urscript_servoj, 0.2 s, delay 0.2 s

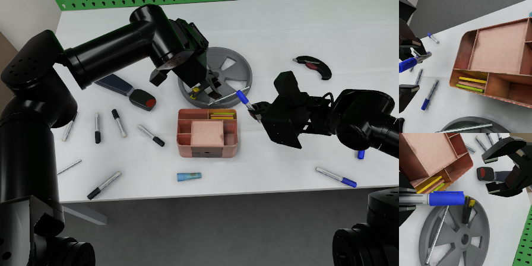R joints -36 -70 63 -121 -62 24 5, 426 -151 164, 48 64 -60, 78 -62 -5, 14. L joints -82 22 -88 -78 -123 -49 54, 468 -37 217, -24 -60 -76, 96 -3 -29, 46. Camera -1 -1 857, 46 2 -89, -3 -100 -4
servoj([-0.6262, -1.2160, 1.1064, -2.1050, -1.0854, 0.4176, 0.0819]) # right
rq_move(221) # right
servoj([-1.4352, 0.3791, -1.5418, -1.3572, -2.1491, -0.8504, 0.9391]) # left
rq_move(147) # left

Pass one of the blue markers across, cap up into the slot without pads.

servoj([-0.5179, -1.2234, 1.1036, -2.1068, -1.0389, 0.1368, 0.0797]) # right
rq_move(255) # right
servoj([-1.3224, 0.4509, -1.3739, -1.2803, -1.9485, -0.7433, 0.9922]) # left
rq_move(146) # left
